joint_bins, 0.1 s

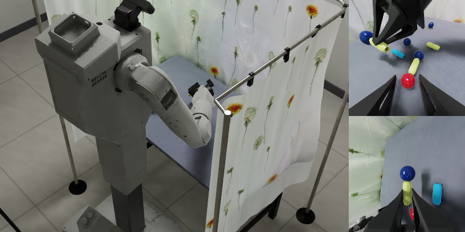R joints -22 -15 45 63 -80 -34 -5, 609 64 81, 36 68 -64, 7 -70 -71, 18. L joints 12 34 -51 -72 26 -7 19, 519 88 36, 52 -72 -46, -81 -59 1, 51. Torso joints -127. Base. Head 0 57. Camera -998 -1181 1989, 53 45 -72, 65 -76 0

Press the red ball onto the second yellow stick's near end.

128 128 128 128 128 128 128 10 128 127 128 131 128 127 128 147 128 128 128 128 128 128
